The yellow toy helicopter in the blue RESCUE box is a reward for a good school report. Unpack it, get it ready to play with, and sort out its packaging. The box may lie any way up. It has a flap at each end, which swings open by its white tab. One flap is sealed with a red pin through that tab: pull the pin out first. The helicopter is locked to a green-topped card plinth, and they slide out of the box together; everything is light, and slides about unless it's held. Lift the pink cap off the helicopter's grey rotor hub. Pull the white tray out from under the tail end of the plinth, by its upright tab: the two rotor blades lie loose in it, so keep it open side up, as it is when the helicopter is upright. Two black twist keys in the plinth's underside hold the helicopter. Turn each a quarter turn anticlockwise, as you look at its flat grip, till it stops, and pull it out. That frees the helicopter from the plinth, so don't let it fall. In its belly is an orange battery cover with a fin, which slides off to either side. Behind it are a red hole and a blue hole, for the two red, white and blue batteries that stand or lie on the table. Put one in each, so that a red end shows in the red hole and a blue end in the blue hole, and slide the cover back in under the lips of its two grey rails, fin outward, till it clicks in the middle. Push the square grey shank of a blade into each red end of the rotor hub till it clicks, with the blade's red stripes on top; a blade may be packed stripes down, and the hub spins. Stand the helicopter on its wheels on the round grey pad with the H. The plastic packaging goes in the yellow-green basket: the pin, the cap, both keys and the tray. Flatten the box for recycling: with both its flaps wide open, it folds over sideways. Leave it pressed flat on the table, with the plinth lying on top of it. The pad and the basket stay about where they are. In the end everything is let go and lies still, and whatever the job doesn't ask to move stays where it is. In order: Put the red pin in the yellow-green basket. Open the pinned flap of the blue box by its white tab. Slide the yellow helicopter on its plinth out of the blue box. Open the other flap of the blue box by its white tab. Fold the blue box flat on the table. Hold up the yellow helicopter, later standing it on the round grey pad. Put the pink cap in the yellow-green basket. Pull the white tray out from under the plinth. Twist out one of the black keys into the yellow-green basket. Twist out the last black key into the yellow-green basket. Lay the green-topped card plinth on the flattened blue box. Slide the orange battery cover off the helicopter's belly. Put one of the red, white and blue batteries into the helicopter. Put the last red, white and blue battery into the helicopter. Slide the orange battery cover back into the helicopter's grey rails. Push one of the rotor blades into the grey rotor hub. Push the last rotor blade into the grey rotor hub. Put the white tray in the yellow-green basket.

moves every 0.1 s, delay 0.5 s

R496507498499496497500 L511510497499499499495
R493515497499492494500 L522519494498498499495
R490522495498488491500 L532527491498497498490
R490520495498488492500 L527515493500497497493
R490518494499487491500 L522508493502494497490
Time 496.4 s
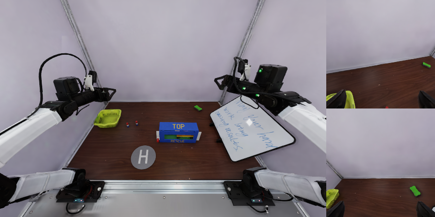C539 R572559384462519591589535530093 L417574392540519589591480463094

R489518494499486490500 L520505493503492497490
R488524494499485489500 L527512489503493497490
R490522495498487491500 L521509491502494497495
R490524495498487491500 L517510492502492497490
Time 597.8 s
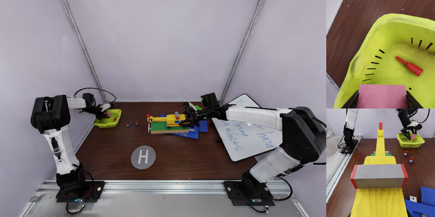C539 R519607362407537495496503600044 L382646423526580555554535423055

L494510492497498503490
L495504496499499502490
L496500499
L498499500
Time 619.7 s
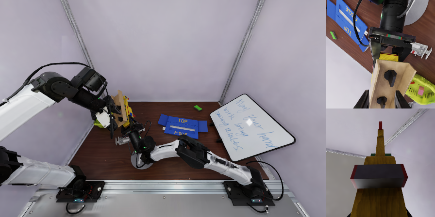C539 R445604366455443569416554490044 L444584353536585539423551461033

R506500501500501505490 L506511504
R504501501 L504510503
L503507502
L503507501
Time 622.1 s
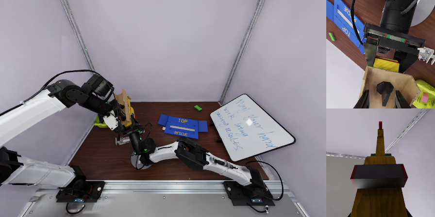C539 R448604365463441571411544489044 L448592356537585538424551461033

L499501501500500500467
L499501500500500500482
hold
R499499499
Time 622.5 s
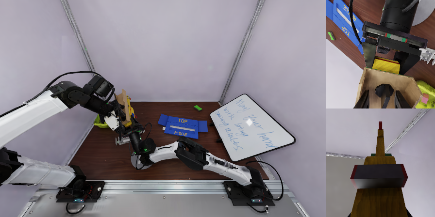C539 R448604365462441571411544489044 L448593357537584539424552460033

hold
R499498499
R499498499
R499498499
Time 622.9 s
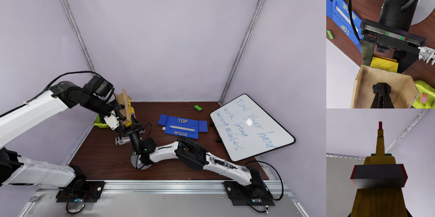C539 R448604366463441572410543489044 L447593358537584539425552459004

R500498499 L500499500493484492497
R500498499 L500499500486469485497
R500498499 L500499500479454478497
R500498499 L500499500476446474497
R500498499 L500499500474442471497
R500498499 L500499500473440471497
R500498499 L500499500472439470497
R500498499 L500499500472438470497
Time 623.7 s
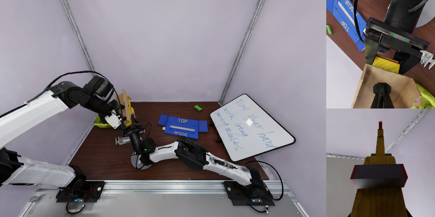C539 R448604366463441572411543489044 L447593358537584539434553447005

R500498500 L500499500479454477497
R500498500 L500499500486470485497
R500498500 L495488495492483492497
R500498499 L490477490496490496497
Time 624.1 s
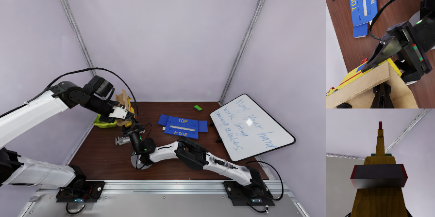C539 R448604366463441572411544489044 L445593359537584539483548414004

R500498499 L482468486499494498497
L476463484501496499497
R502503502 L464471489504497501497
R502503502 L453481492507498503497
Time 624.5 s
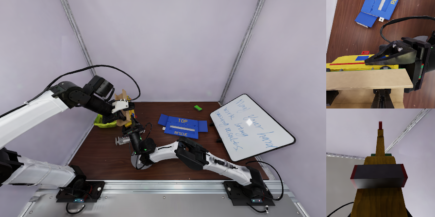C539 R448604366463441572411544490044 L444594359537584539528530409005

R502503502 L451489494508499505497
R502503502 L453497499508501506497
R502502502 L457505505506503506497
R502503502 L458511511505504506497
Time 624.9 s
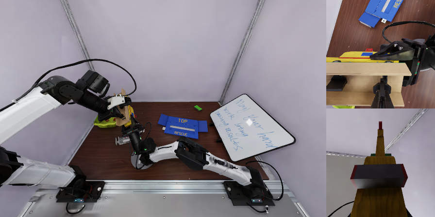C539 R448603365462440570411544489044 L441587357538583541534529411005

R502502501 L472508509504505505497
R501503501 L479505513505507503497
R501502501 L481504518505508502497
R502501502 L473507525505505502497
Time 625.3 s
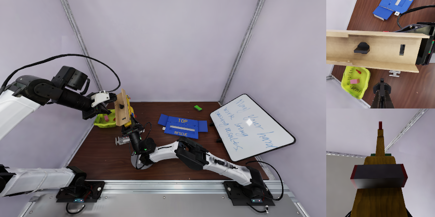C539 R448603365462440570411544489044 L427582357534579550539536416005

R501501501 L478508522503504502497
L483510524502506502497
L484510525502506501497
R500497500 L478514531501504501497
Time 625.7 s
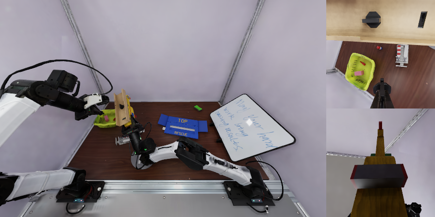C539 R448603365462440570411544489044 L414586361530580552539540417005

R500498500 L482512525500503501497
R500497500 L485513526499504501497
R500497500 L486514527499504501497
R500497500 L482516532498503501497
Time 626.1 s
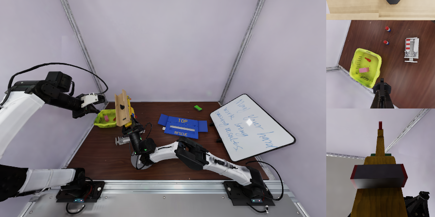C539 R448604366462441571411544489044 L406589368529580553538541417004

R500498499 L484510528
R500497499 L486508529500501501497
R500498499 L488507531501501502497
R500498500 L486511535499501502497
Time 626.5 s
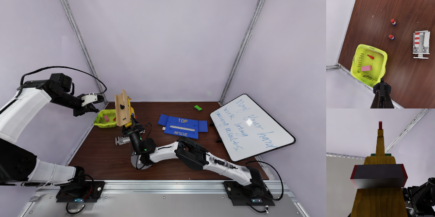C539 R448604366462441571411544489044 L399595376528581551537539416004

R500498500 L487510529
R500498500 L487514528497500502497
R500498500 L488515527496499503497
R500498500 L488519532495498504497
